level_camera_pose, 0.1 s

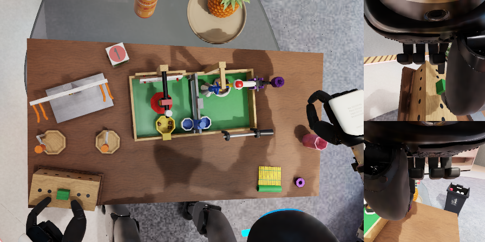R 451 711 9, -11 91 39, 22 41 -89, 0, tips -29 -87 199, -26 -103 207, -11 -72 124, 12 -75 124, 33 -86 130. L -148 756 -223, 12 71 70, -99 1 16, 44, tips 3 71 202, 4 133 209, 10 76 122, 32 81 120, 54 87 122. Camera 1016, 18 98 -5, 98 -18 0
R613678252489591539522541411000t500500500i500500500m500500500r500500500l500500500 L463689194512571570401501516044t500500500i500500500m500500500r500500500l500500500

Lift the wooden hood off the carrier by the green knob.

R613678252489591540522541411000 L463690195512571570401501516041
